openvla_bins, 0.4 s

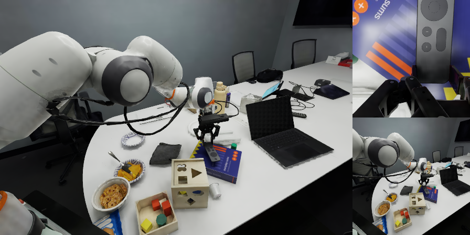R 167 137 834, 12 95 30, -98 16 -11, 46. Camera 646, -5 -86 -51

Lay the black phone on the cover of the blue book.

128 137 133 129 128 127 16
